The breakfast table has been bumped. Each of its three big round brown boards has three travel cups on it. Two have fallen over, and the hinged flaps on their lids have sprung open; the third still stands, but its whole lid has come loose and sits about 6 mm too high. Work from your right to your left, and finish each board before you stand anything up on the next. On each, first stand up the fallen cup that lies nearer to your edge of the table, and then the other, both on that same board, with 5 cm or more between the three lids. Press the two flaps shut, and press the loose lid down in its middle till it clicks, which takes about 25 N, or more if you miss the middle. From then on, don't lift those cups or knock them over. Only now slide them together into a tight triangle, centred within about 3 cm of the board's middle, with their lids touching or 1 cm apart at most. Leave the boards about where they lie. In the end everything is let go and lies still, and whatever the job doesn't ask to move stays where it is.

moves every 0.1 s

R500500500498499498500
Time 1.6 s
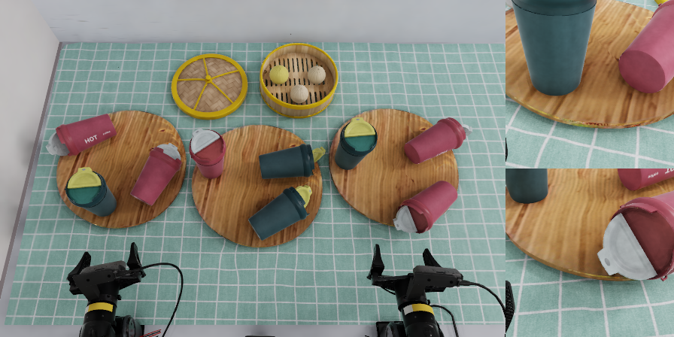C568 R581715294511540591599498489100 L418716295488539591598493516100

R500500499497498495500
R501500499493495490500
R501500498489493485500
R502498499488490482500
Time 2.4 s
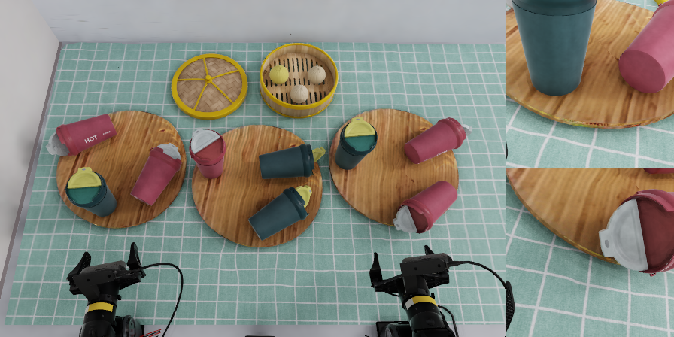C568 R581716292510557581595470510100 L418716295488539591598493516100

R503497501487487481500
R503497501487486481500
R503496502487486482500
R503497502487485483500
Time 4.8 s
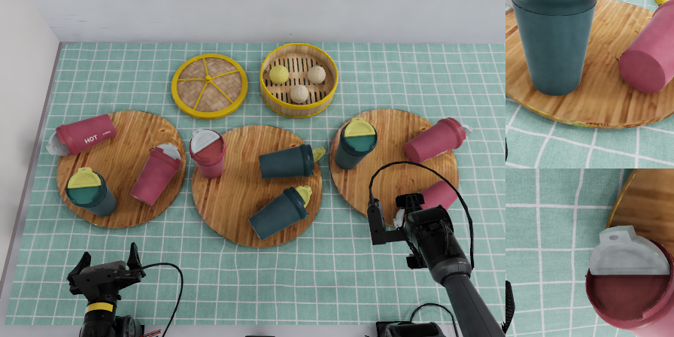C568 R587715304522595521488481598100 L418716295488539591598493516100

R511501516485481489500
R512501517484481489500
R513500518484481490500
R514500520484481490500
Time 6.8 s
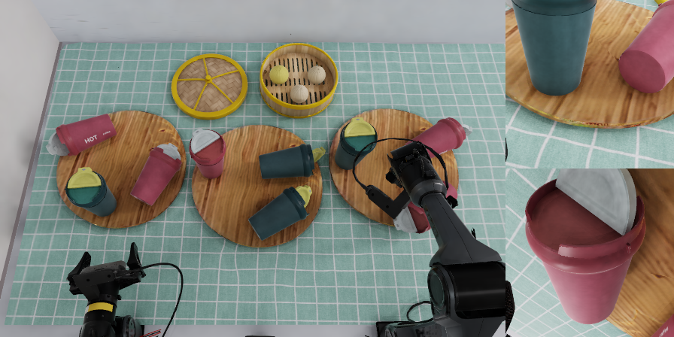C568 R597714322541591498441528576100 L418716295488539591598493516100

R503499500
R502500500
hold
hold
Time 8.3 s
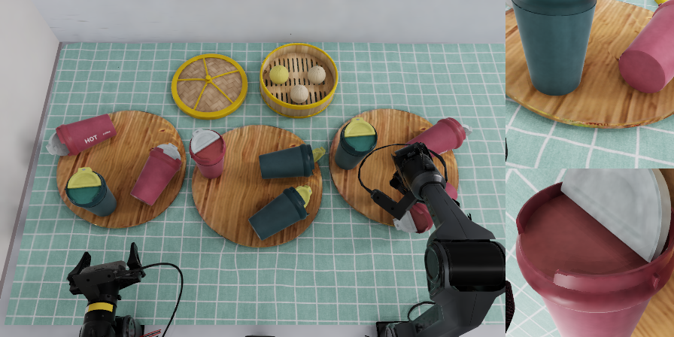C568 R602724321540591489442535574100 L418716295488539591598493516100

R505516496
R504514497499500502500
R504512497
R504512496
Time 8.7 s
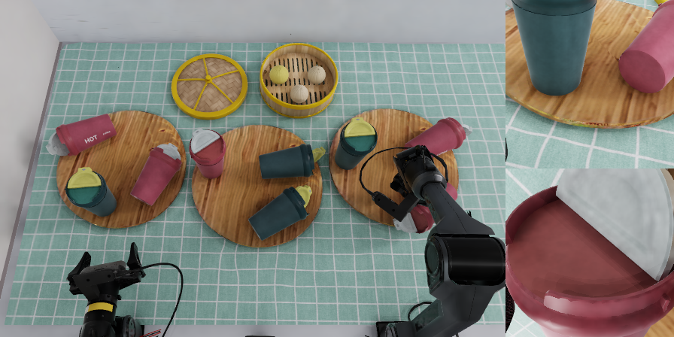C568 R604728321539591488441534573100 L418716295488539591598493516100

R504512496498500501500
R504511496
R503508496
R502505497
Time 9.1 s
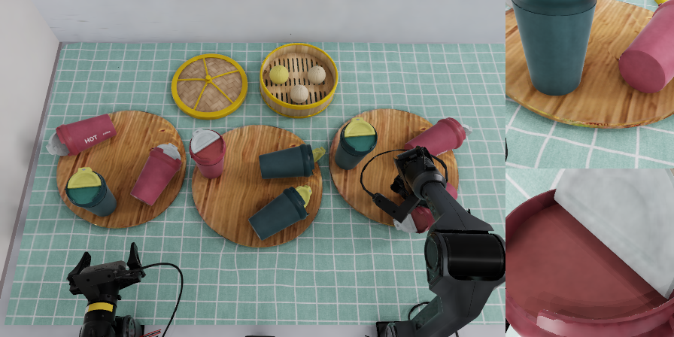C568 R604730321539591487441535573100 L418716295488539591598493516100

R501504497
R501504497
R501504497
R501503498
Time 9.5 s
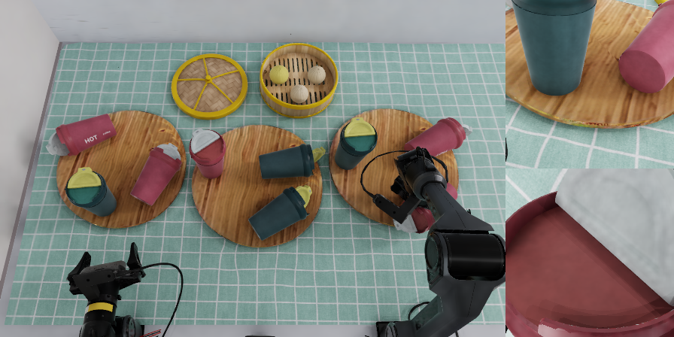C568 R605731320539591487441535573100 L418716295488539591598493516100

R500502499
hold
hold
hold
hold
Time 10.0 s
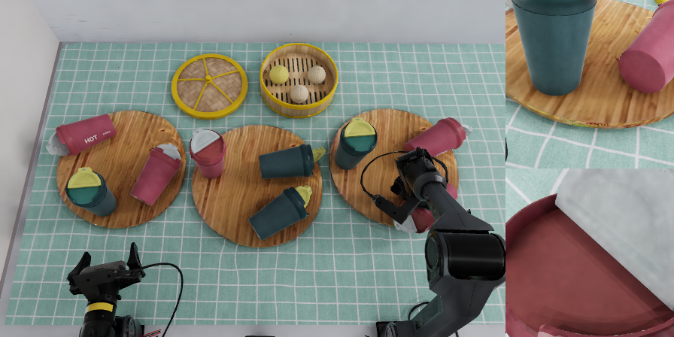C568 R605731320538591487441535573100 L418716295488539591598493516100

R500500500500500500466
R500500500500500500466
R500500500500500500480
R500500500500500500489
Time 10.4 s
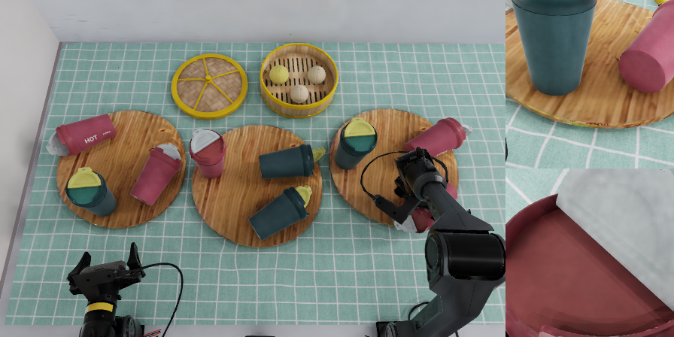C568 R605731320538591487441535573077 L418716295488539591598493516100

R500500500500500500489
R500500500500500500489
R500496500
R500492500
R501482504504503500490
R503472508508505499490
R506467517515508498490
R507465525522511497490
R508468530526513498490
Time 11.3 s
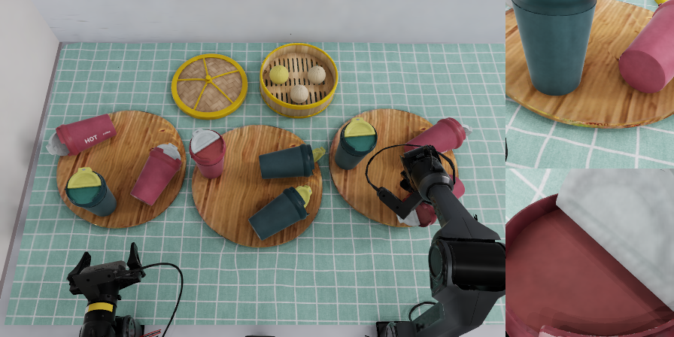C568 R606725323539592494447528580077 L418716295488539591598493516100

R509470534528512498490
R510470536528511498490
R509469536529511498490
R509469536529511500490
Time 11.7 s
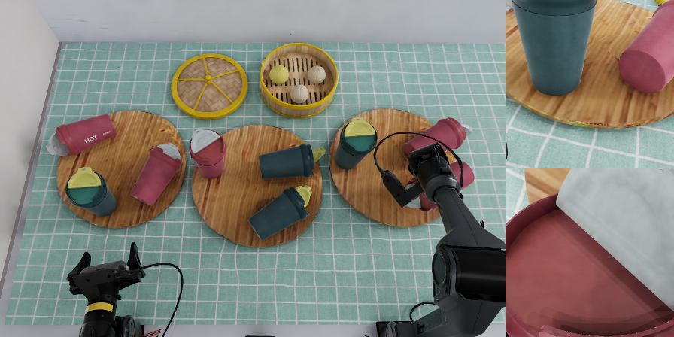C568 R609721331541590510456510589077 L418716295488539591598493516100

R508468536530511501490
R507468536529510502490
R505467536530510503490
R504467535530510504490
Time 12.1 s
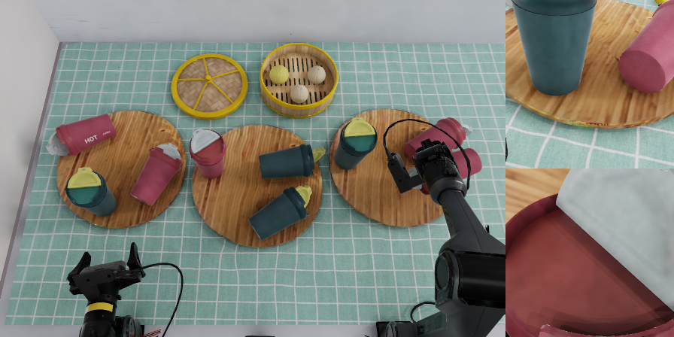C568 R611716341543585530469483593077 L418716295488539591598493516100

R503466535530509505490
R502467533529509507490
R501468532529508508490
R499468530528507509490
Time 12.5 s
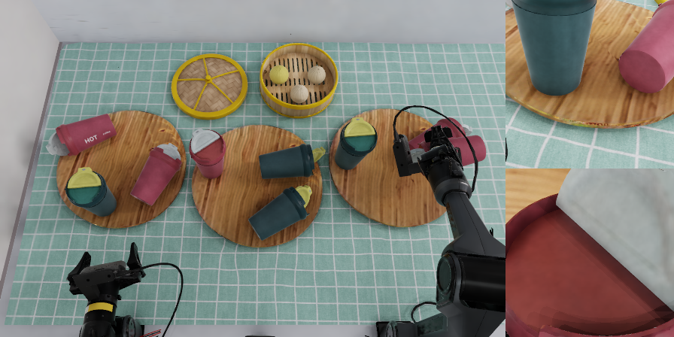C568 R613711350542578547480458588077 L418716295488539591598493516100

R497468530528507511490
R495469529527506512490
R494469529527506514490
R493471528526505515490
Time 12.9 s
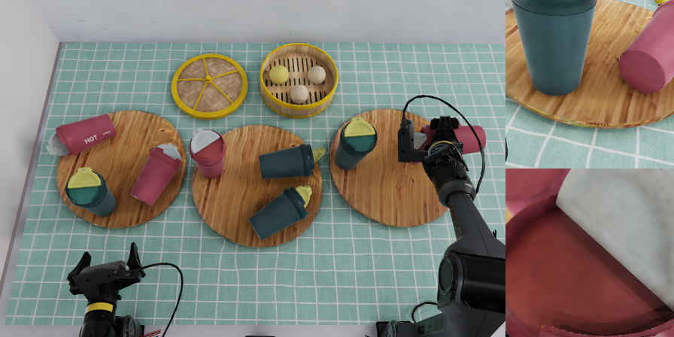C568 R612707357537569562493436577077 L418716295488539591598493516100

R491471528526505516490
R489474527524504518490
R488477527523503519490
R487480526521502521490
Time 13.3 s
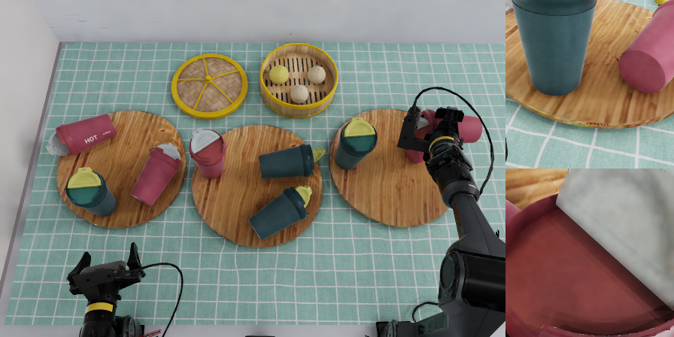C568 R610703365530560574509421560077 L418716295488539591598493516100

R486482525520502522490
R485483524518501523490
R485484524517501525490
R484484524516501526490
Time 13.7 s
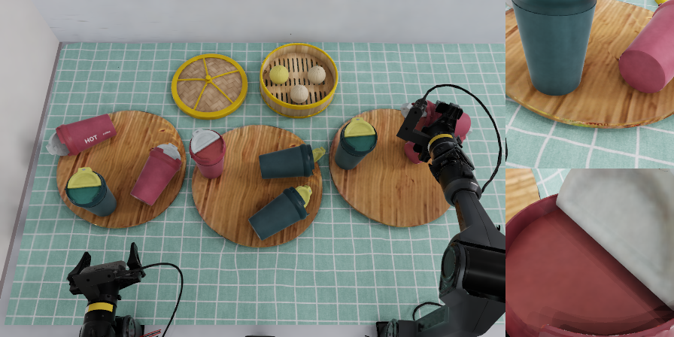C568 R606704371519554582529417548077 L418716295488539591598493516100

R483484524515500527490
R483483524514499526490
R482482524513498526490
R482485522511498527490
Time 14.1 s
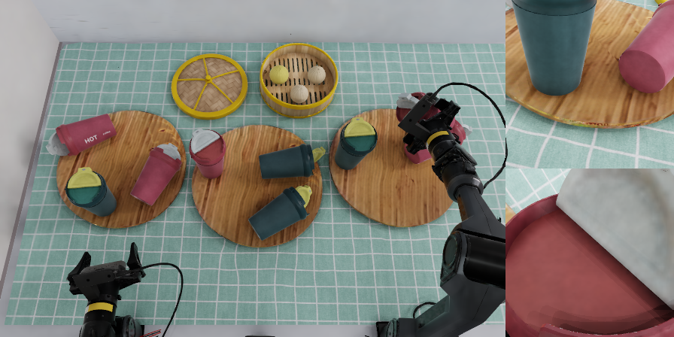C568 R602705376505548587551424539077 L418716295488539591598493516100

R483487521509498527490
R483488520508497527490
R484488520507497527490
R483487519506497527490
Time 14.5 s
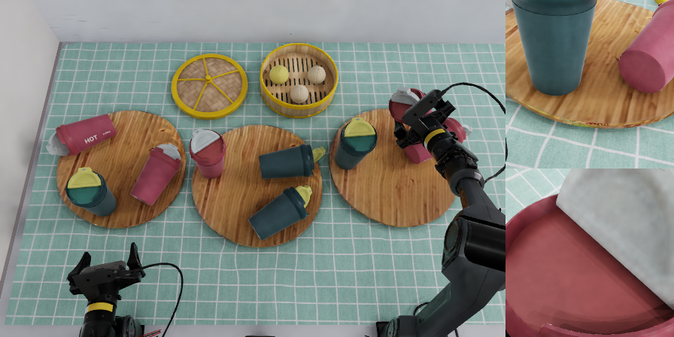C568 R598708381491545589570439538077 L418716295488539591598493516100

R483487518505496527490
R483486517503495527490
R484487516502495527490
R484488514501494527490
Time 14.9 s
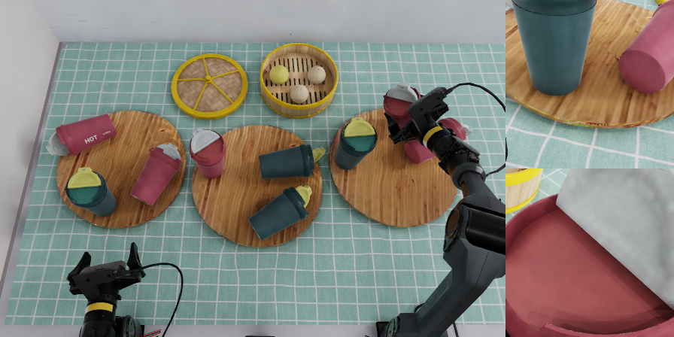C568 R594711385478542588581458541077 L418716295488539591598493516100

R484488513500494525490
R488485510502496518490
R490484508501496516490
R492484508501496515490
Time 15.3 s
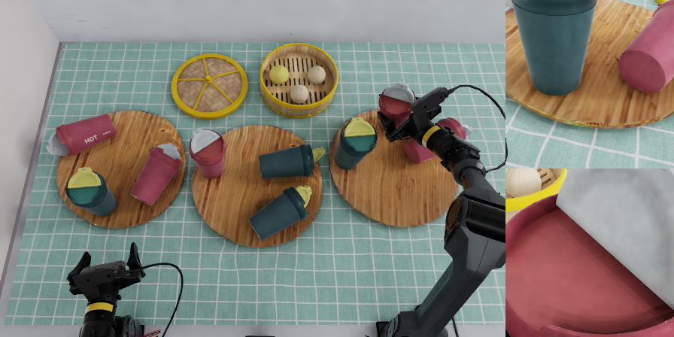C568 R590715387464539585587480546077 L418716295488539591598493516100

R492484508501496515490
R493483507501497512490
R493483506501497512490
R493484506500496513490
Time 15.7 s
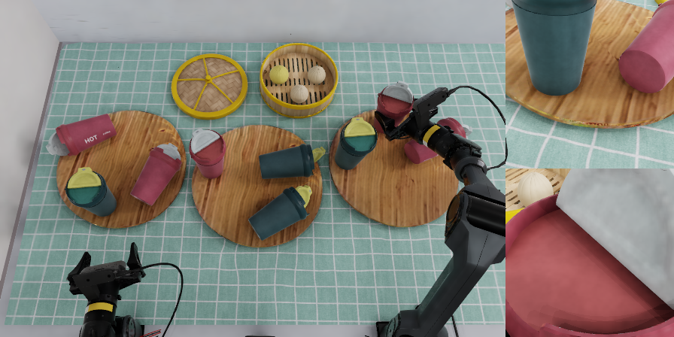C568 R588716387457538582587493549077 L418716295488539591598493516100

R492486505500496513490
R494485505501497510490
R495484504502498506490
R496484504503499503490
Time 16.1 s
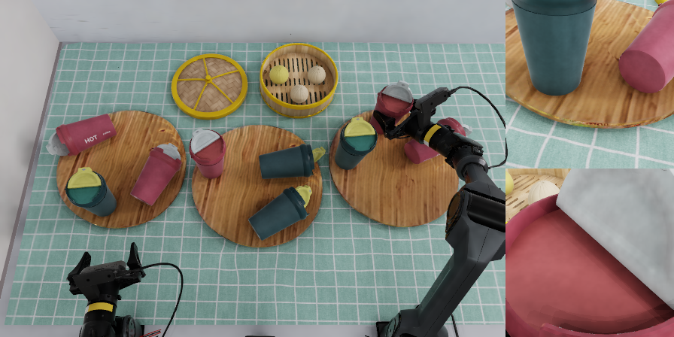C568 R588717388452536580586501551077 L418716295488539591598493516100

R497483504503499502490
R497483504503499502490
R497483505503499503490
R497485504503500502490
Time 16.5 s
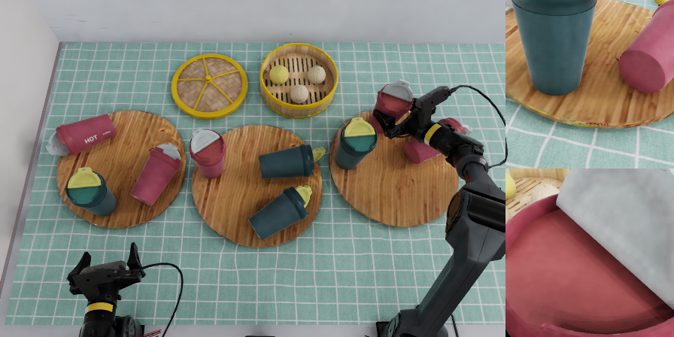C568 R587716388452535580586502551077 L418716295488539591598493516100

R498488503503500501490
R499491502
R499492502
R499493502
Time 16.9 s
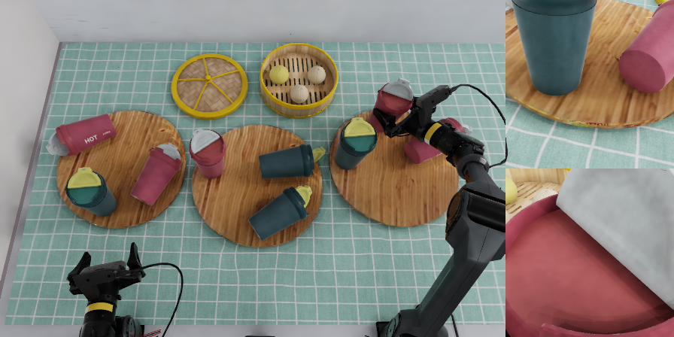C568 R587715388451534580586502551077 L418716295488539591598493516100

R499494502
R499495501
R500497500
hold
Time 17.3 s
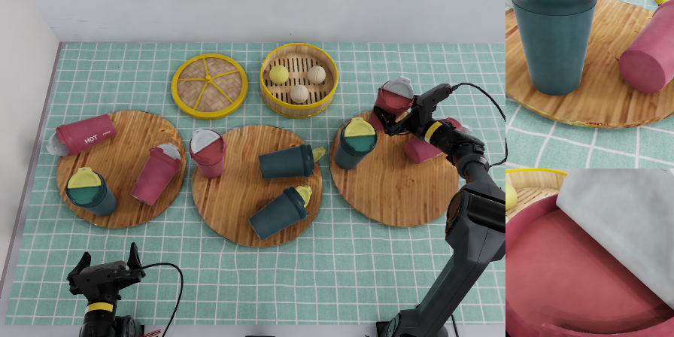C568 R587713389451533581586502551077 L418716295488539591598493516100

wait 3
R500502500
R500505500
R501507500
R501510500
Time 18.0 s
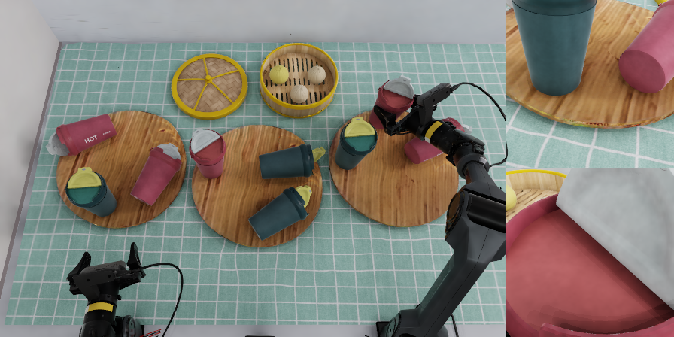C568 R587713389452532581586500551077 L418716295488539591598493516100

R500513499
R500514499
R500516498
R500518498
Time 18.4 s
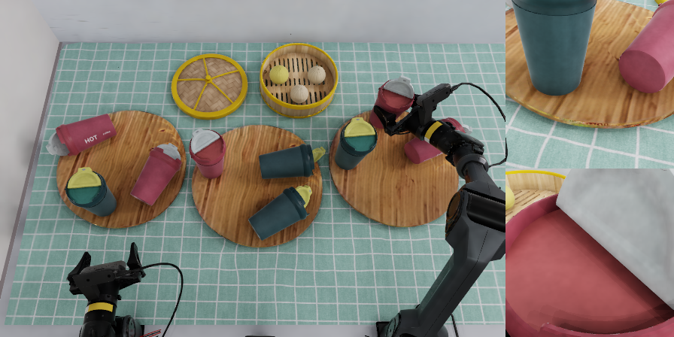C568 R587713389452531582586499551077 L418716295488539591598493516100

R500517498497500501490
R500515497497500501490
R500513497497500501490
R500512497
R500512497
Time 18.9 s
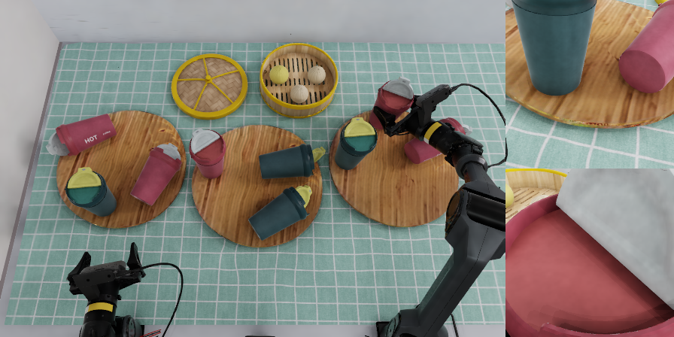C568 R587714389452532582586499551077 L418716295488539591598493516100

R500512497
R500511497
R500508498
R500504499
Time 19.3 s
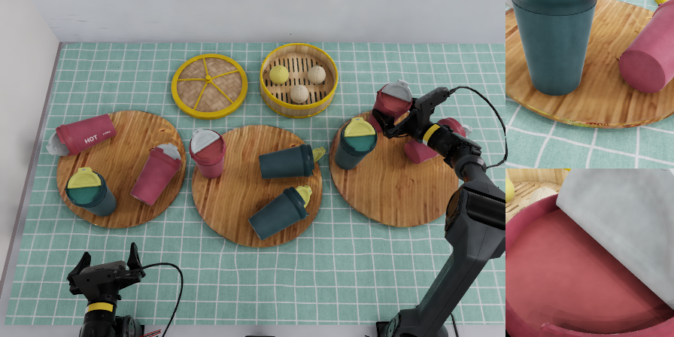C568 R587717389451533581586501551077 L418716295488539591598493516100

R500502500
R500502500
R500502500
R501502500
R500502500
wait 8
R500501500500500500523
R500501500500500500523
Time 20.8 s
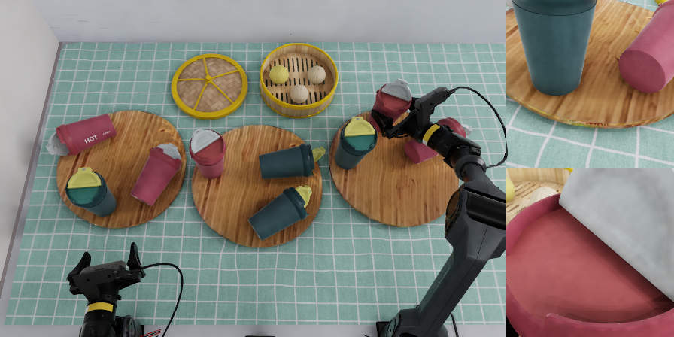C568 R587717389451533581586501551091 L418716295488539591598493516100

R500501500500500500515
hold
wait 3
R502497496
R505495493499500500500
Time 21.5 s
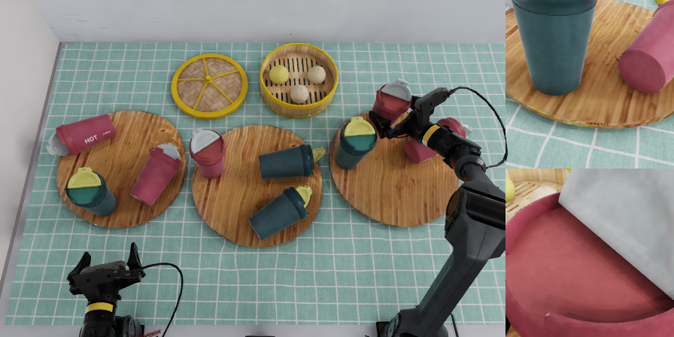C568 R587717388451533581586502551099 L418716295488539591598493516100

R510488484498500500500
R516480477497500499500
R521467468497501499500
R524458463497502499500
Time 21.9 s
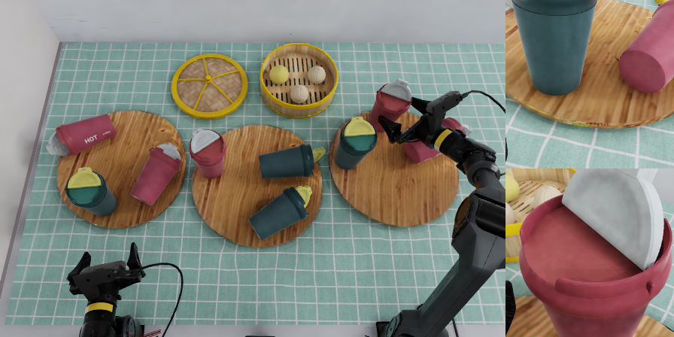C568 R592711381452535581587504550099 L418716295488539591598493516100

R522452474501509497500
R519450487504516495500
R519455499506521494500
R523460505507524495500
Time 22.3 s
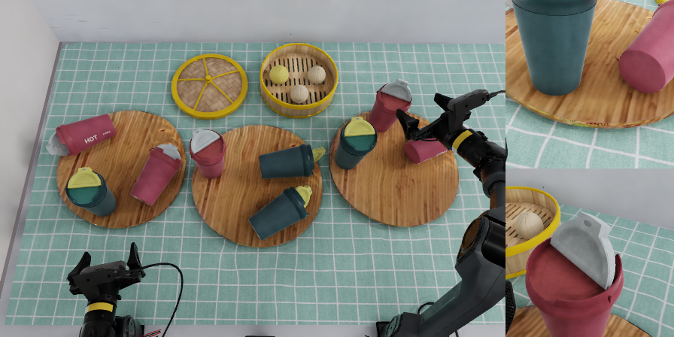C568 R598696377467533589594498535099 L418716295488539591598493516100

R526467505506525495500
R529472503504526495500
R533477500502526496500
R535480498501526497500
